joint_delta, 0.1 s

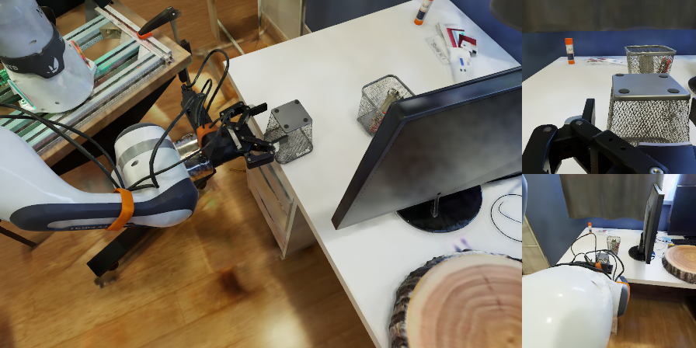R joints -62 75 47 -136 79 139 -7, 424 255 96, 35 94 0, 94 -35 -2, 88. Camera 680 -92 681, -30 35 -89, 75 67 1

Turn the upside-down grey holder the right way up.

R526538502536516510473500
